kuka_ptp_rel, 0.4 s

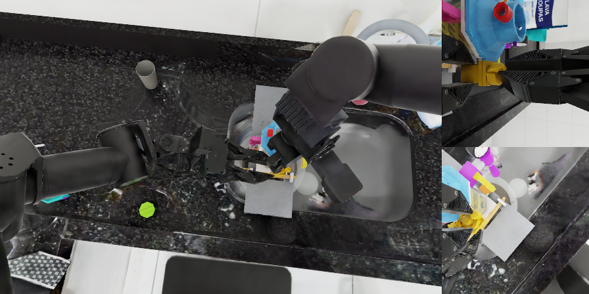R joints -109 -21 121 -96 28 -52 44, 361 -62 191, 0 0 -100, -64 77 0, 18. L joints -57 41 -106 -79 51 -30 -31, 361 -41 123, -2 -96 -28, -100 1 1, 25. Camera 160 48 884, 31 4 -95, 12 -99 0

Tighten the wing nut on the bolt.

R: PTP_REL {A1 -0.05, A2 0.13, A3 0.09, A4 0.04, A5 0.07, A6 -0.06, A7 -0.14}
R: GRIP(23.6)
L: PTP_REL {A1 -0.02, A2 -0.01, A3 -0.04, A4 0.01, A5 0.03, A6 -0.06, A7 0.01}
L: GRIP(40.4)
